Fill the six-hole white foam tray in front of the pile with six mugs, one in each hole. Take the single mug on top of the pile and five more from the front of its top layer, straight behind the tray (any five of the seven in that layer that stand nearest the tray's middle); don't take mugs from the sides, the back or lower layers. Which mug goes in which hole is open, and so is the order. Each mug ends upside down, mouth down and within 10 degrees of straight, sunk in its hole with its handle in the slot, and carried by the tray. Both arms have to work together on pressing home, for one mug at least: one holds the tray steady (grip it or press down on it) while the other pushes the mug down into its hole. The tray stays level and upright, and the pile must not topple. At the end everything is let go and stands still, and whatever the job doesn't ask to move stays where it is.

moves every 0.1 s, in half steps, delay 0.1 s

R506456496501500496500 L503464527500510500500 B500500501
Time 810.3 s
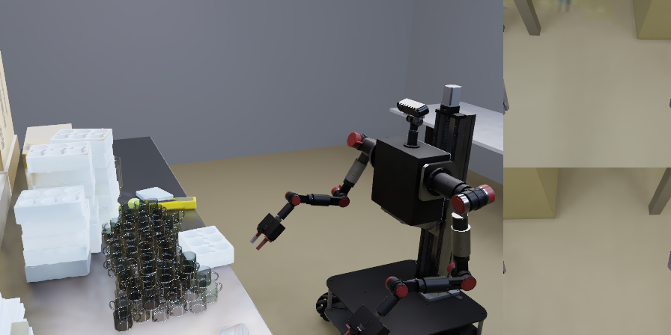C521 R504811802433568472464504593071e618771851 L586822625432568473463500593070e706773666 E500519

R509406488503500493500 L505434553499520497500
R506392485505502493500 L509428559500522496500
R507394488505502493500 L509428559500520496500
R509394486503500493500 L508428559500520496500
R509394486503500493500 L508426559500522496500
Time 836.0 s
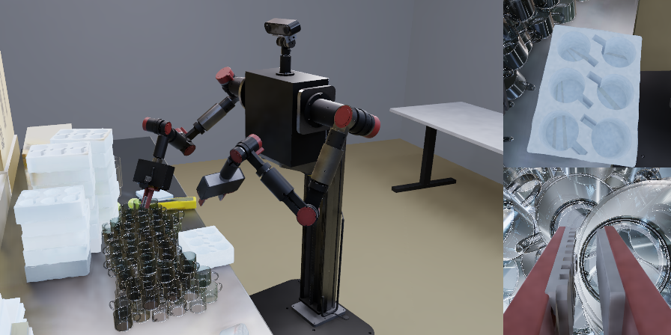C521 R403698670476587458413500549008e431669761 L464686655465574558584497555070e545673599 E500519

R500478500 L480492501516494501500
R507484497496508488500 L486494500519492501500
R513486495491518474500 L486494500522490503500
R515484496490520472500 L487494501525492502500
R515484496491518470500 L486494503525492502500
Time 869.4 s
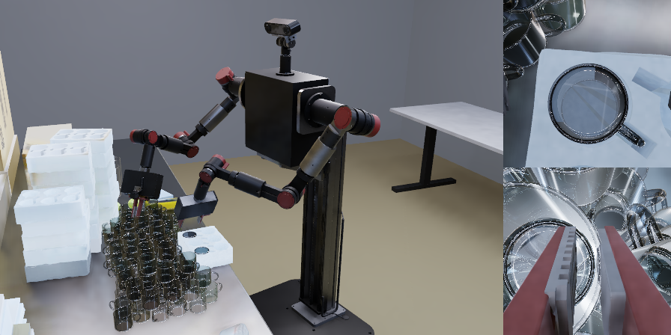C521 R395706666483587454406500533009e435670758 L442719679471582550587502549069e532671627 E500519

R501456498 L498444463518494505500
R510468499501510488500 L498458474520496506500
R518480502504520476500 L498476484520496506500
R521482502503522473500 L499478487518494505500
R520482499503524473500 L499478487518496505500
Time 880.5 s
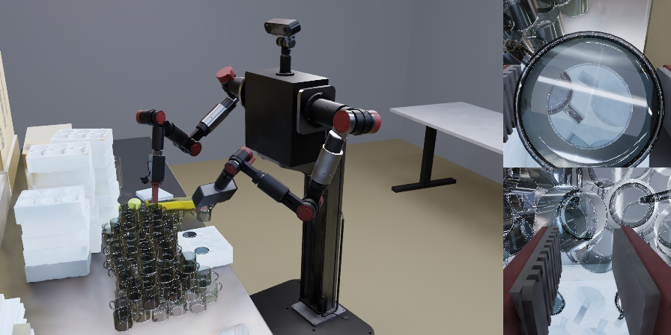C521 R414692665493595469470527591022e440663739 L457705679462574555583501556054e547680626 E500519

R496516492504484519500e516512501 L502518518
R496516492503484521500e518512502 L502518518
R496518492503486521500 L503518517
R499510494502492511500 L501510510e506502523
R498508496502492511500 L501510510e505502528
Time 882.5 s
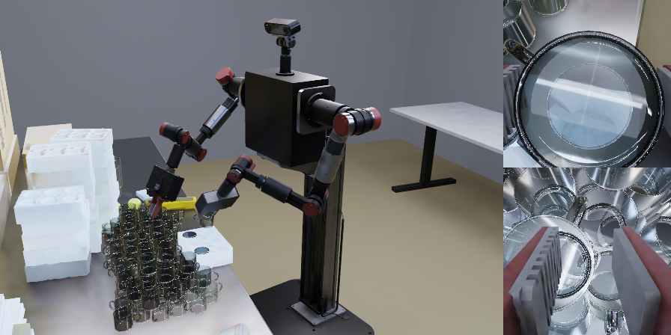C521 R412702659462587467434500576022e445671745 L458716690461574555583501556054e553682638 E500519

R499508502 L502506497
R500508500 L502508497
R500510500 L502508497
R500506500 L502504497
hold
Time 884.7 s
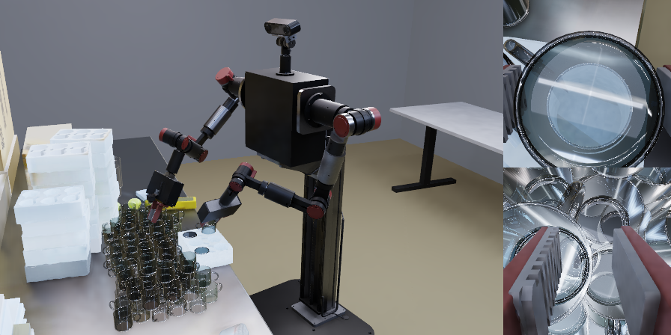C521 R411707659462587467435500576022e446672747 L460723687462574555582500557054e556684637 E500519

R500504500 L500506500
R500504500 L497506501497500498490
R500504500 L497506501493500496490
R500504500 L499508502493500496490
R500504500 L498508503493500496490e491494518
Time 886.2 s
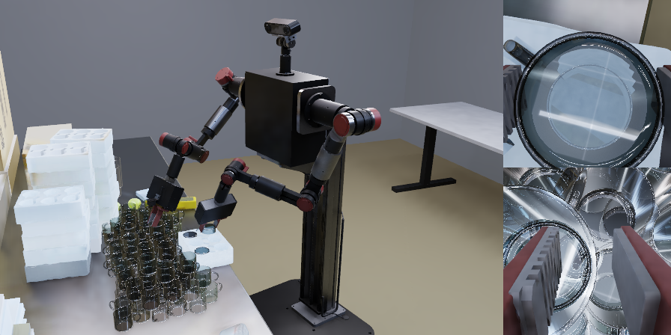C521 R411712659463587467434500575022e447673748 L459730689471586543582500557054e549680643 E500519

hold
hold
hold
hold
R500500500500500500484 L500498500499500502516
R500500500500500500484 L500498500500500500516
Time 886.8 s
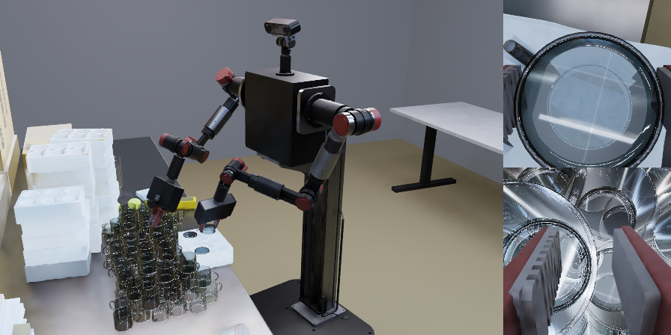C521 R411712659463587467434500575018e447674748 L458730689471586541582500557057e548679643 E500519

R500498500500500500493 L500500500500500500510
hold
hold
hold
R500492500 L500490500
R500484500 L500478500
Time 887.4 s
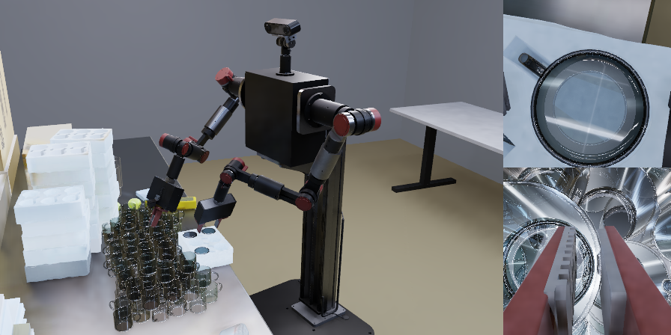C521 R411712659463587467434500576009e447673748 L458729688471586541582500557069e547679643 E500519

R502476501 L500470500
R501470498 L500464500
R498478499 L498472492504498501500
R500486500 L495480482509498501500
R500488500 L495482479509498501500
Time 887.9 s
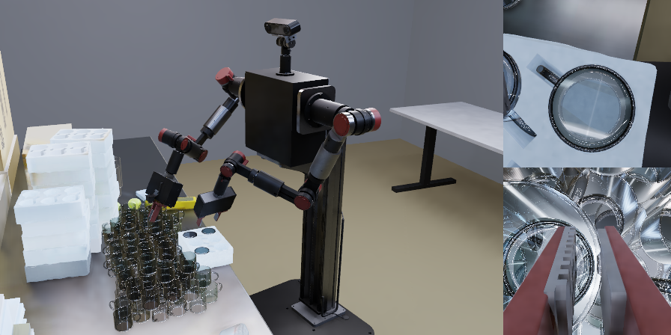C521 R410708660462587468435499576009e446672747 L458722688470585543582499558069e547679643 E500519

R500488500 L495482479508496503500
R501488498 L496484481508496503500
R501488498 L496484481509496501500
R500488500 L496484481509496501500
R500488500 L496482481509498501500
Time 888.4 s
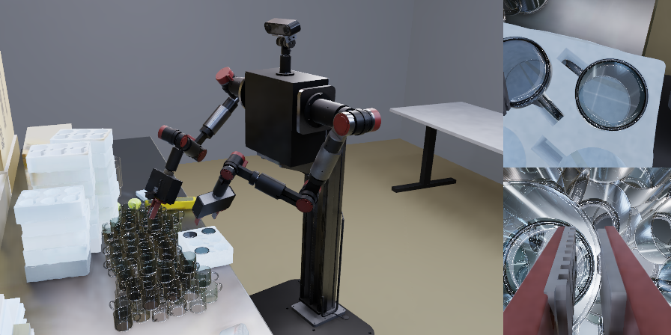C521 R410705661462587469435499576009e445671746 L457717682467581549580496560069e548680640 E500519

R501488498 L495482482507498500500e497500479
R501488498 L493480481506496502500
R500488500 L495480479508498503500
R500488500 L493482481509498501500
R500488500 L493482481506496502500
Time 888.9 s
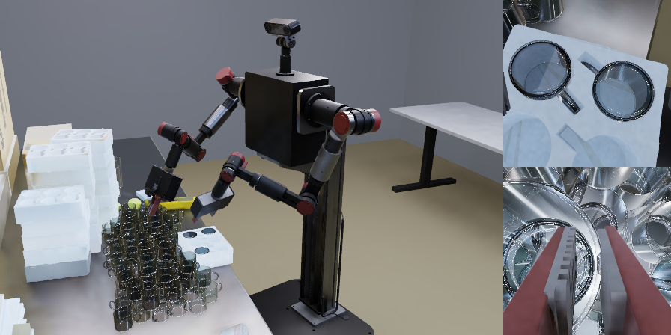C521 R410702661462587469435499576009e444670745 L455712677465576554578492562069e547680636 E500519

R501488498 L493480481506496502500
R501488498 L493480481509498501500
R500492500 L496488488
R504492501489498495500 L496488488511496502500
R510488499481498489500 L493480486519492503500
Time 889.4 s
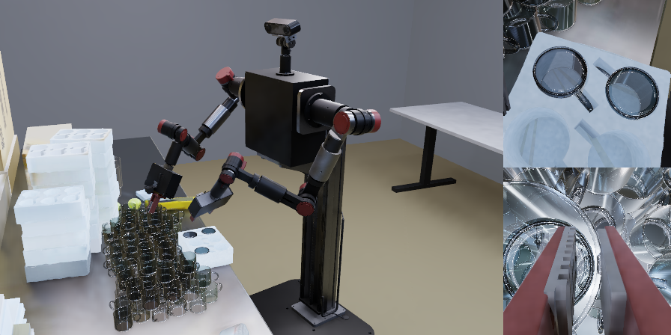C521 R411699660463587466435502576009e444670745 L454708672463572559577488563069e547680634 E500519

R511490502479498488500 L494480484519492503500
R508492503478498490500 L494482484519492503500
R508490503476498489500 L491480484521492505500
R508490503479498488500 L491480484521492505500
R511490502479498488500 L493480486522492503500
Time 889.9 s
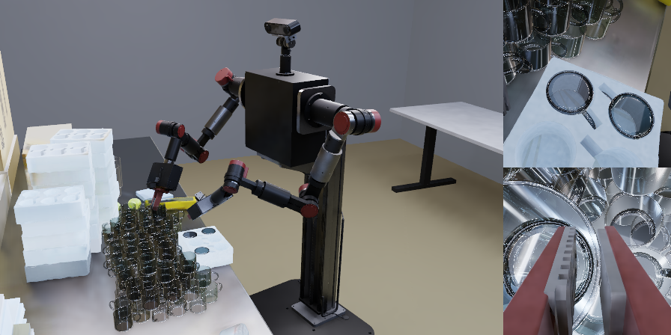C521 R414696660473581448434524571009e446676754 L451702668455558568573479565069e549681633 E500519

R511488502478498490500 L493478486522492503500
R509490504479498488500 L490478486519492503500
R508490503479498488500 L490478486519492503500
R509488501478498490500 L490478486521492505500
R511490502478498490500 L492478487521492505500
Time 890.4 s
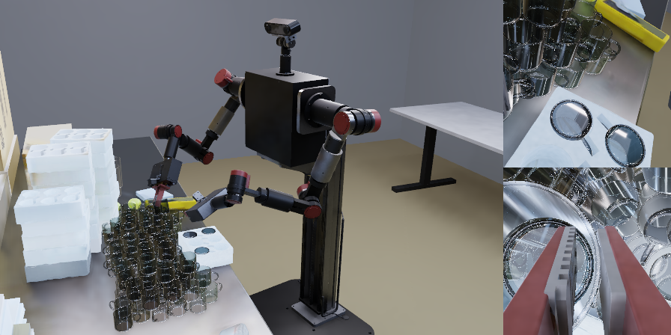C521 R416693660483571431437545563009e451681764 L449696664448542574569469566069e551681633 E500519

R509492504479498488500 L492478487521492505500
R509490504477496487500 L489478488521492505500
R509488501479498488500 L489478488519492503500
R508488503479498488500 L489478488519492503500
R511488502476498489500 L488476489522492503500
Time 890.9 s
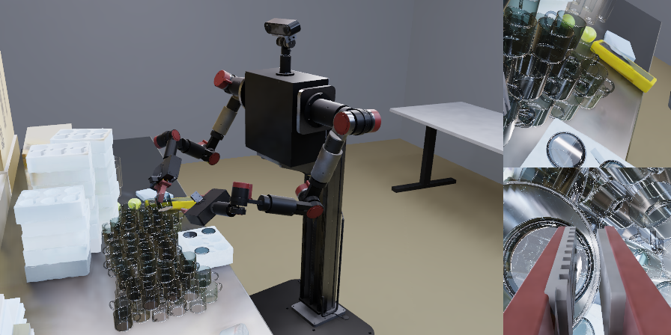C521 R419689660491556417441564549009e457684773 L446690660441525577565458564069e552682634 E500519

R511490502479498488500 L489476491521492505500
R511490502479498488500 L489478491521492505500
R508488503477498487500 L488478489522492503500
R509488504479498488500 L488476489521492505500
R508488503479498488500 L488476492519494503500
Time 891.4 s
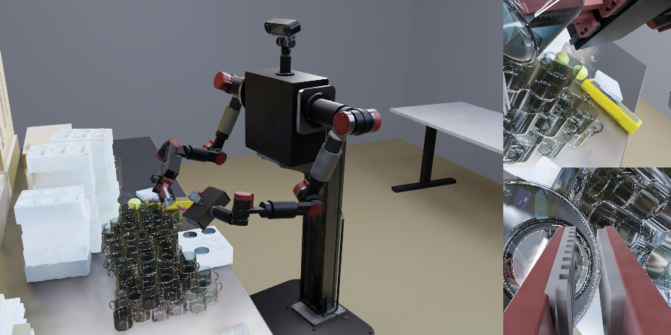C521 R422686660499537407447579533009e464687779 L443684657435507575562448559069e552681637 E500519

R509490501479498488500 L488480492519494503500
R508490503482498490500 L488480492517492504500
R506492502486498493500 L492484494513494502500
R509488501479498488500 L491482496519494503500
R513482502470498484500 L487476494527490506500
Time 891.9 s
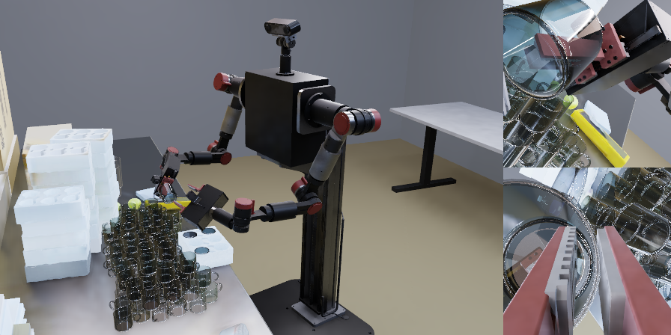C521 R423684662503521402454587517008e470687782 L440679655430492571561441553069e552681640 E500519

R512482503466498482500 L486474493532488507500
R514480504467496480500 L484474494533488505500
R515478503467496480500 L483472493533488505500e506498516
R512480503466496482500 L484472494530488506500e505498513
R508488503481498489500 L492488497518494502500
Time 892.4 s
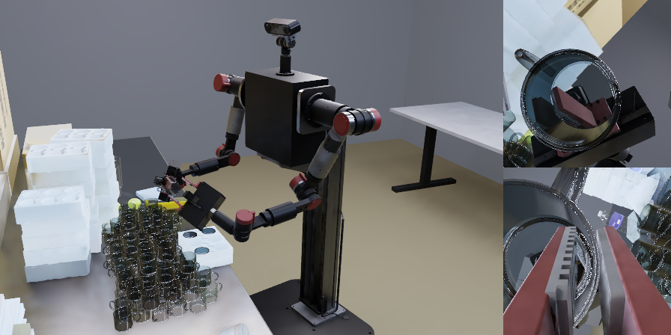C521 R426679663507489401468594487008e479688778 L436672653424469557559430540069e551679645 E500519

R503496499
hold
hold
hold
R502490497 L497494505
R503482492 L494490508
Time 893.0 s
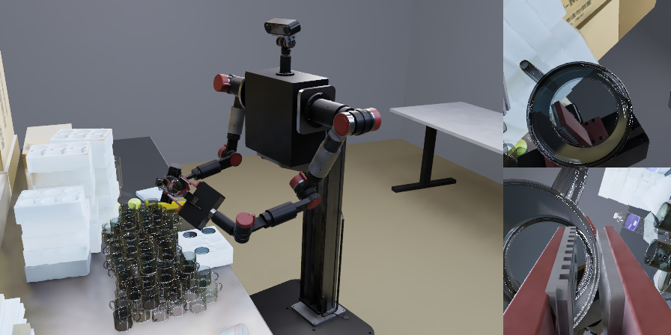C521 R427679663507484402471594483008e481688776 L435671653423466554559428538069e552679647 E500519

R504482491 L495488511
R506484492 L495488511
R506482492 L495490511e510506492
R505482489 L495490511e513510487
R504490493 L497496505
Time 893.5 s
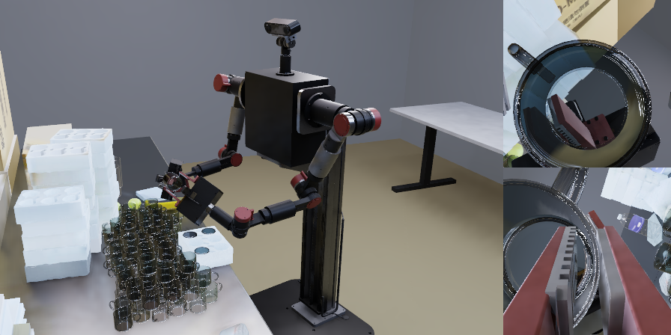C521 R428674660507484402471594483008e481687775 L434668656423465554559429538069e552679647 E500519

R501496498
hold
hold
L500500500500500500474
L500500500500500500474
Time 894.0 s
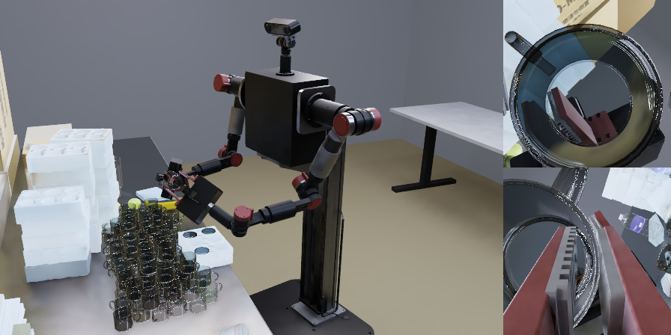C521 R429673660507484402471594483008e481687774 L433667657424465554559429538065e553680647 E500519

L500498500500500500484
L500498500500500500490
L500500500500500500490
L500500500500500500490
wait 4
R500500500500500500514
R500500500500500500514
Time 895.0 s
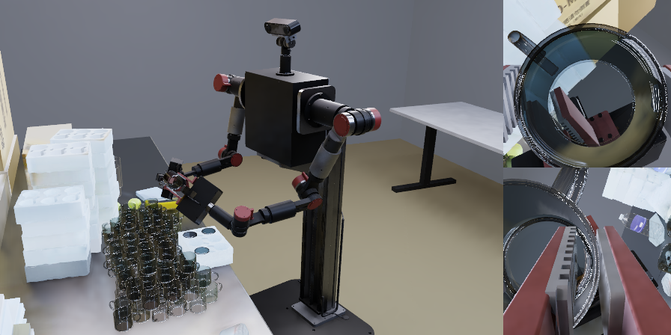C521 R429673660507484402472594483011e481687774 L433667657423466554559428538054e553680646 E500519

R500498500500500500508
hold
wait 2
R493500510 L507498490
R488500521 L513500480
R483496518507500504500 L519506486487504498490
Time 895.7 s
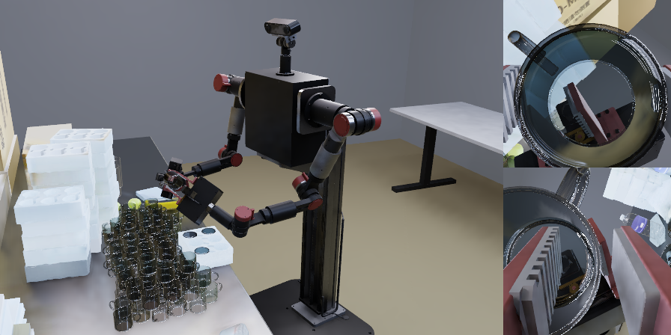C521 R428673661507483402472594482022e480687775 L434667655423466554559429538054e553680646 E500519

R481494511515500510500 L523512494475508498490
R481496507517500511500 L523516498473508497490
R481500504517500511500 L522516500473508497490
R481504497517500511500 L522518500472508498490e515510460
R481508492517502511500 L519520501472508495490e512510460
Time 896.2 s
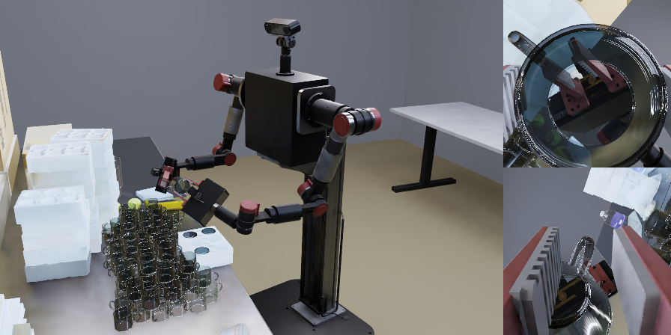C521 R423672663508497400465593494022e473688778 L440671654427481565560436548054e557683639 E500519

R486510488517502511500 L518522502472510495490
R490512486517500511500 L519520503472510498490
R491514484517500511500 L519520503473508497490
R493514486517500511500 L517522507473508497490
R495514487517500511500 L516522506472510498490
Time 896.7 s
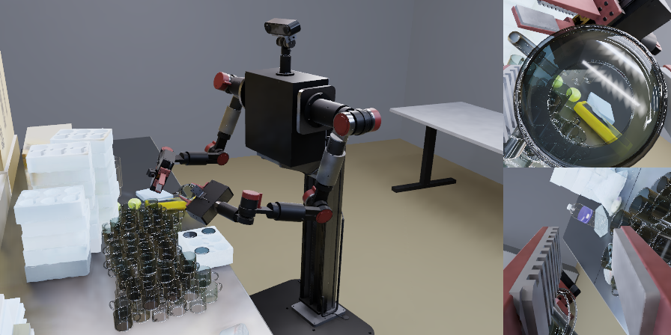C521 R420675659507513401456589509022e465687778 L445677655432501574563448558054e559684630 E500519

R496514485517500511500 L516520506472510495490
R497514483517500511500 L514522507472508495490
R497514483517500511500 L513522509472508498490
R498514484517500511500 L514522507473510497490
R498514484517500511500 L514522507473510497490
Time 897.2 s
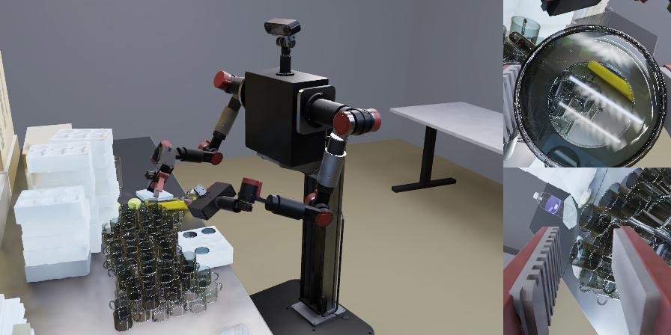C521 R419680655504529405447582523022e459685775 L450683657439523576567462564054e558684624 E500519

R498514484517500511500 L512522508472508498490
R498514484517500511500 L513522509473508497490
R498514484515500510500 L513522509473508497490
R497514486515500510500 L511522509471510497490
R500512486518500510500 L511522509472510495490
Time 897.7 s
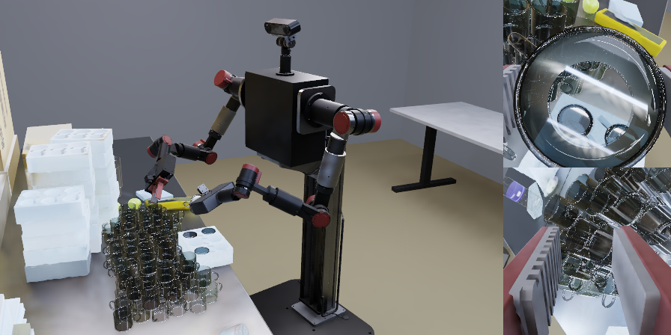C521 R418684652500545411439571536022e453683771 L453689660447544572571477566054e556683620 E500519

R501512484517500511500 L512522508473508497490
R501514484517500511500 L511522509472508498490
R501514484517500511500 L511522509472510498490
R500512483517500511500 L511522509473510497490
R501512484517500511500 L509522508473508497490
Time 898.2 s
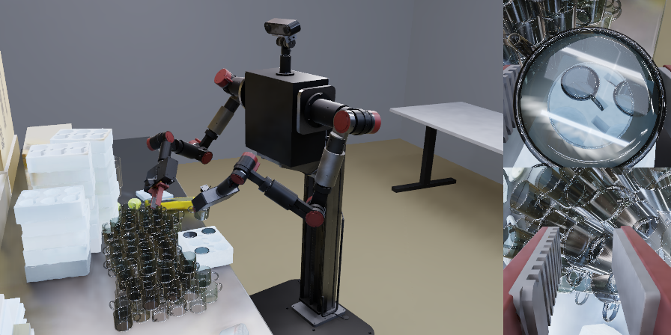C521 R418688647495558419433558546022e449680763 L456695663455564562577492564054e552682618 E500519

R501510484515500510500 L509522511478508497490
R501514484516500508500 L509520511482506498490
R501514484517500511500 L509520511488502499490
R501512484517500511500 L509520511
R501512484515500510500 L509522511
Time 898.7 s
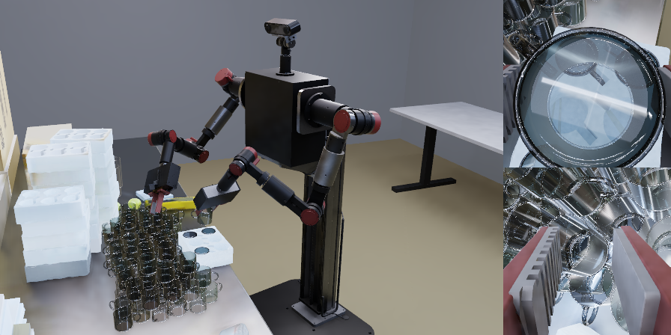C521 R418692643488570429428543554022e446675754 L459701665459574553580501560054e550681618 E500519

R501512484515500510500 L508522513
R501512484518500509500 L508520513
R503512485517500511500 L508520513
R503512485515500510500 L508522513
R501512484515500510500 L508520513
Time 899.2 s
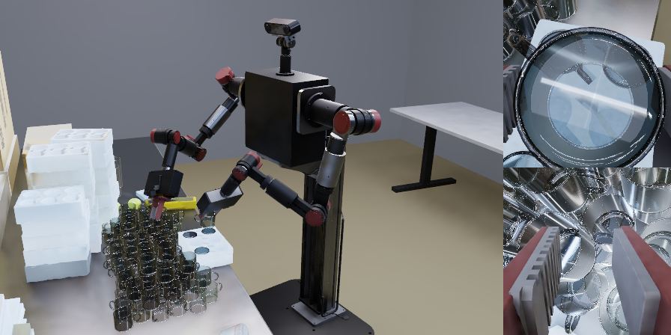C521 R418696639481578441425527560022e444670745 L461707669459574553580501561054e554683621 E500519

R499506490510500507500 L506512506
R503504492508500506500 L504512505
R501508491510500507500 L506514509
R502508489510500507500 L506514509
R501508491510500507500 L504512508
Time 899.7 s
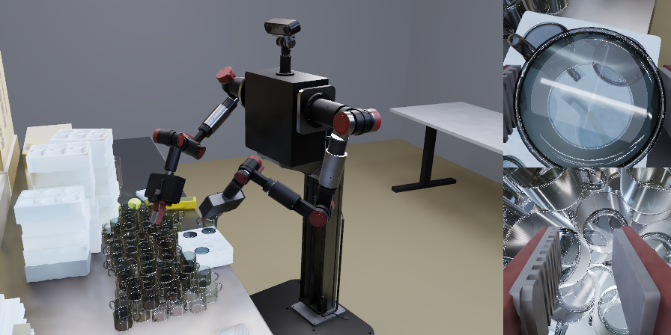C521 R418699636476583449423516562022e445666738 L462711671459574553580501561054e557684622 E500519

R501506491509500504500 L504512508
R501504491509500504500 L504512508
R500504493507500504500 L504508505
R502504494507500504500e518494483 L502508504
R502504494507500504500e519494482 L502508504
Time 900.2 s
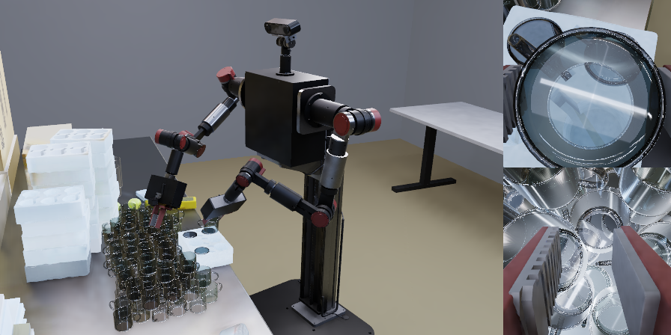C521 R418701634472585456423507563022e446662733 L463714673459574553580501561054e559685623 E500519

R504504493505500503500 L504506505
R502504494505500503500 L502506504
R501504496505500503500 L502508504
R501504496505500503500 L502506504
R499504497 L503506502e505502513
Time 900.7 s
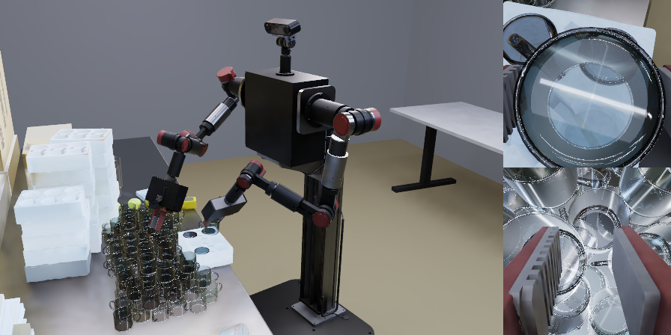C521 R419702633469587461423501564022e448660729 L464716674459574553580501561054e560685624 E500519

R500506500e517506497 L504506498e505502513
R500508500e520508499 L502506497
R503510499 L502508497
R503508499 L502508497
R500508500 L503506495
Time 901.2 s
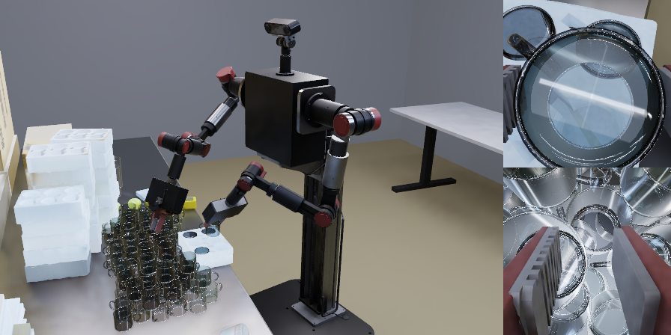C521 R419704633468587462423500564022e451660728 L465718674459574553580502560054e562686625 E500519

R500504500 L502504497
hold
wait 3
R500500500 L503502499
R500502500 L504504498
L503506495502500501490
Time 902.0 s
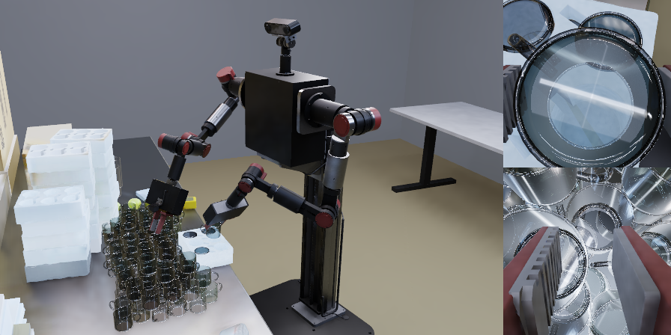C521 R419705633468587462423500564022e451661728 L466719673459574553580501560054e563686625 E500519

R500502500 L503506495
R500504500 L505506496
L505506496
R501502498e514502497 L505506496502500501490
R501502498e515502496 L503506495
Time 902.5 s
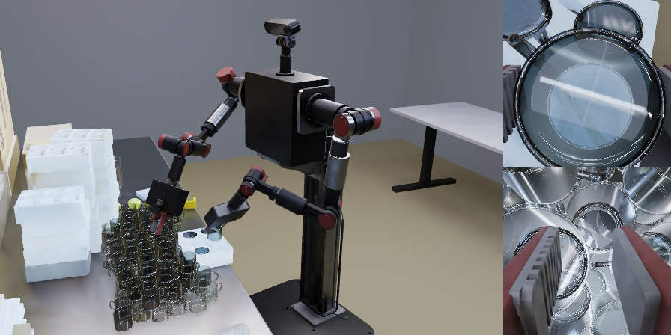C521 R419705633468587462423500564022e451661728 L466721672458574553580501560054e565687624 E500519

R501502498 L505506496
R500502500 L505504496
R500504500 L503504495502500501490
R501504498 L501506498
R501504498 L502508501
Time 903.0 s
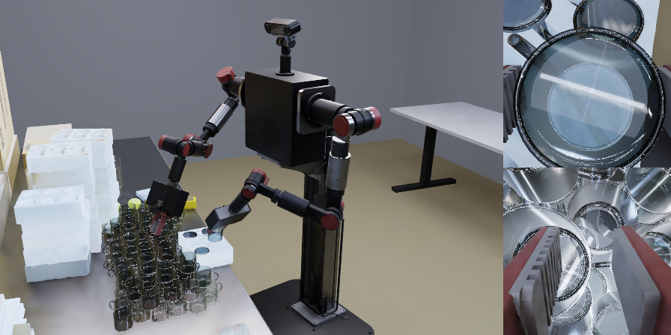C521 R419706632468587462423500564022e453661728 L467722671458573554580501560054e566687623 E500519

R501506498 L500508500498500499490
R501506498 L500508500
R500504500e514502497 L500506500
R500506500e514502497 L499506502495500497490
R503510499 L499508502492500494490
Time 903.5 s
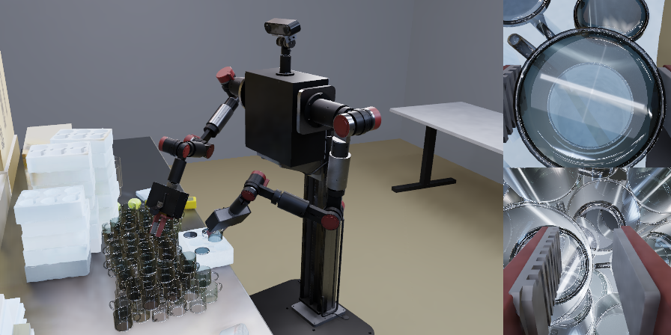C521 R419707632468587462423500564022e455662728 L467724671458574553580501561054e566687623 E500519

R500508500 L499508502493500496490
R500508500 L498506503493500496490
R500510500 L498508503493500496490
R500508500 L496508502493500496490
R500508500 L497506501494500494490
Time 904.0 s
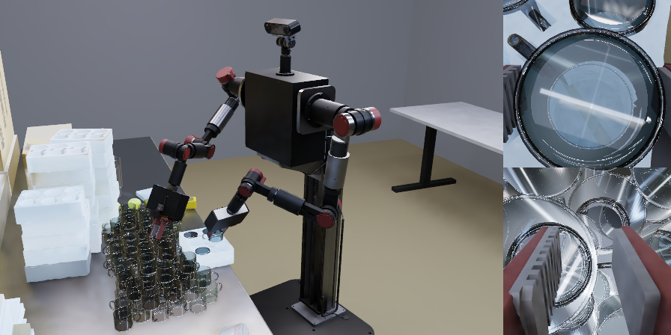C521 R419709632468587462423500564022e456662728 L467727672462579548580501560054e563686625 E500519

R499510502 L499506502493500496490
R499510502 L498506503493500496490
R500508500 L498506503493500496490
R500508500 L496506502493500496490e487496523
R500510500 L496508502493500496490e487494527
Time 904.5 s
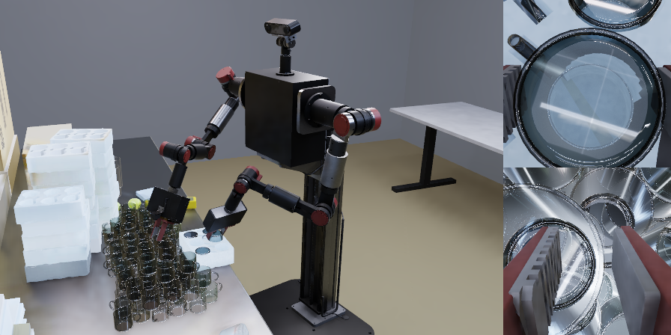C521 R420711632468587461423500563022e456663728 L466729673466584543580501560054e559685627 E500519

R500506500
hold
Re509500497
Re509500497
hold
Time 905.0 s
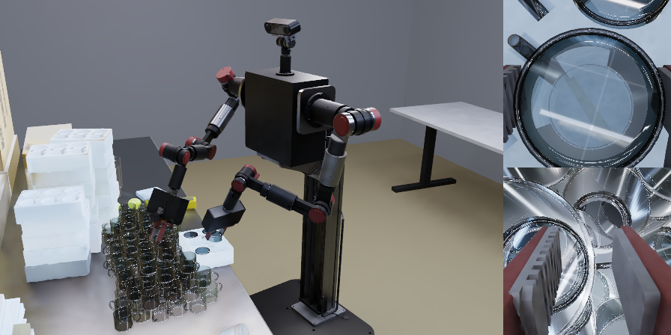C521 R419713632468587462423499564022e457663728 L466730673467585541580502561054e557685630 E500519

hold
hold
hold
R500500500500500500484 L500498500500500500517
R500500500500500500484 L500498500500500500517
